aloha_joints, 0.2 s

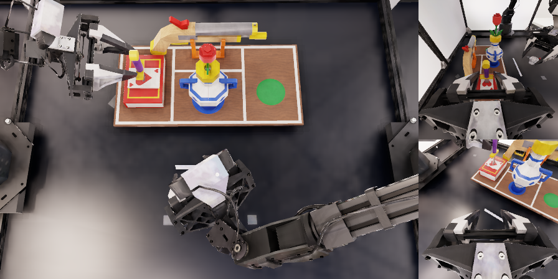R joints 21 29 9 -64 60 117, -15 33 80, 66 43 -62, 54 -84 -1, 58. L joints 57 2 60 -110 57 152, 182 149 125, 0 -94 -34, -100 0 -1, 39. Camera -131 -2 693, 27 1 -96, 0 -100 -1
[0.993, 0.033, 1.039, -1.924, 0.993, 2.651, 0.65, 0.366, 0.513, 0.149, -1.116, 1.042, 2.044, 0.96]

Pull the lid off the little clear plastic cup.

[1.044, -0.003, 1.062, -1.865, 1.012, 2.627, 0.67, 0.495, 0.445, 0.264, -1.080, 1.007, 2.070, 0.97]
